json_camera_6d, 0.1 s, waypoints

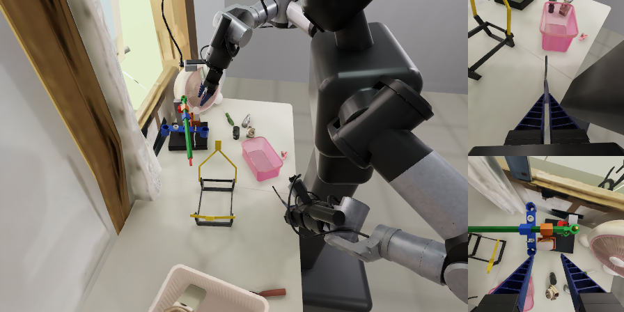R -129 -217 1023, -49 68 55, -21 -70 68, 57. L 190 176 910, -30 -2 95, 88 -39 27, 10. Camera 828, 1 -70 -71
{"right": {"position": [-0.129, -0.217, 1.023], "rotation": [-0.849, -0.215, -0.484, -0.209, -0.704, 0.679], "gripper": 0.057}, "left": {"position": [0.190, 0.176, 0.910], "rotation": [-0.371, -0.919, -0.132, 0.878, -0.394, 0.272], "gripper": 0.010}}

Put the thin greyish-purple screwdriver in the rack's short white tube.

{"right": {"position": [-0.129, -0.218, 1.023], "rotation": [-0.849, -0.216, -0.483, -0.207, -0.704, 0.680], "gripper": 0.058}, "left": {"position": [0.180, 0.154, 0.895], "rotation": [-0.502, -0.847, -0.172, 0.814, -0.531, 0.236], "gripper": 0.000}}
